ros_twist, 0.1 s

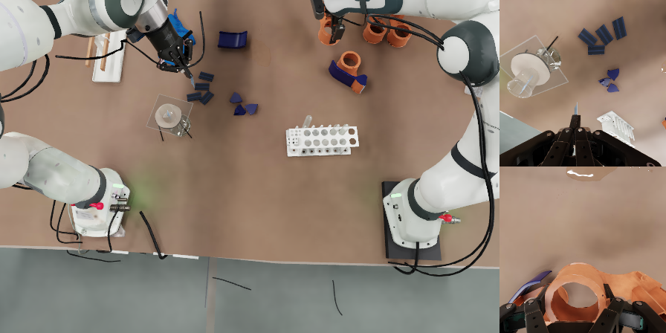R 583 -250 115, -7 0 -100, 98 17 -7, 77. L 325 214 259, -33 -36 -87, 78 -63 -3, 1. Camera -185 8 1154, 25 1 -97, 3 -100 -1

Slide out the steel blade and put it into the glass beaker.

right_twist: {linear: {x: 0.046, y: -0.049, z: -0.010}, angular: {x: 0.02, y: -0.01, z: -0.17}}
right_gripper: {position: 0.039}
left_twist: {linear: {x: -0.053, y: 0.045, z: 0.003}, angular: {x: -0.08, y: 0.02, z: -0.32}}
left_gripper: {position: 0.000}
